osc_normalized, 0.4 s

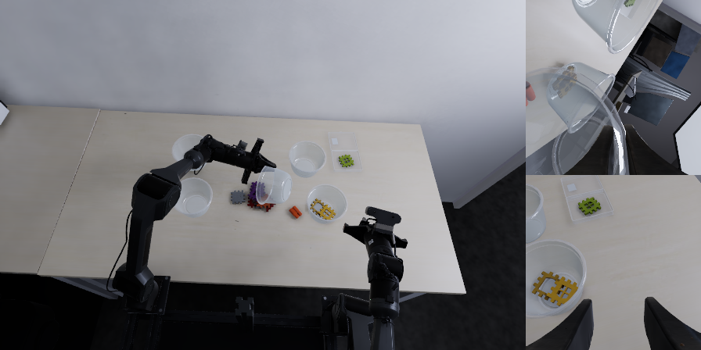R 226 -340 217, 74 -13 -66, -17 -99 0, 36. L 417 -40 161, 3 -93 -35, 55 -28 79, 7. Camera -129 -45 1052, 50 3 -87, 10 -99 2

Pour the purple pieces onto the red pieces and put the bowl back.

[0.000, 0.000, 0.000, 0.000, 0.000, 0.000, 0.26, 0.153, 0.092, 0.041, 0.499, -0.433, -0.158, 0.93]
